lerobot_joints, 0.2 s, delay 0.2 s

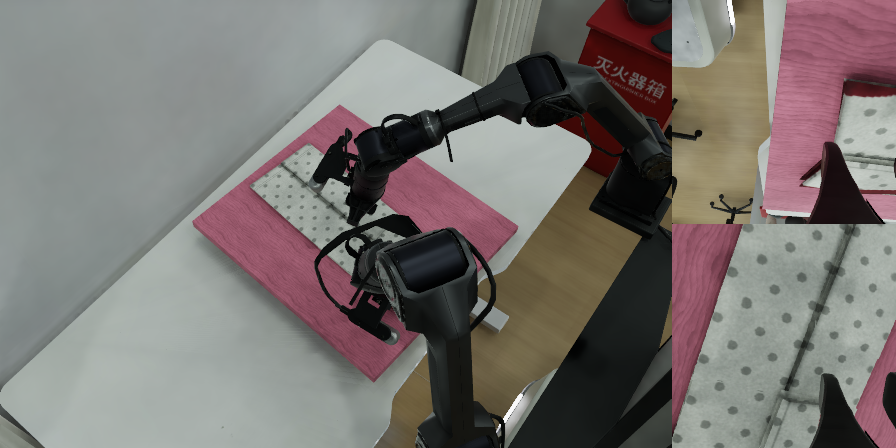R joints 44 135 -104 -19 63 39, 378 -16 171, 22 -17 -96, 23 -95 22, 31. L joints -29 109 -42 -55 26 -71, 221 80 130, -4 -41 -91, 100 0 -4, 36. Camera -43 617 1222, 34 -44 -83, -80 -60 -1
{"right_j1.pos": 43.8, "right_j2.pos": 135.3, "right_j3.pos": -103.8, "right_j4.pos": -19.5, "right_j5.pos": 62.7, "right_j6.pos": 38.9, "right_grip.pos": 31, "left_j1.pos": -29.3, "left_j2.pos": 108.7, "left_j3.pos": -42.2, "left_j4.pos": -54.7, "left_j5.pos": 25.9, "left_j6.pos": -71.0, "left_grip.pos": 36}

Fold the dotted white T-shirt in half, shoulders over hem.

{"right_j1.pos": 42.4, "right_j2.pos": 117.8, "right_j3.pos": -69.7, "right_j4.pos": 0.2, "right_j5.pos": 38.6, "right_j6.pos": -1.4, "right_grip.pos": 32, "left_j1.pos": -29.3, "left_j2.pos": 109.2, "left_j3.pos": -42.5, "left_j4.pos": -53.8, "left_j5.pos": 26.3, "left_j6.pos": -71.6, "left_grip.pos": 37}
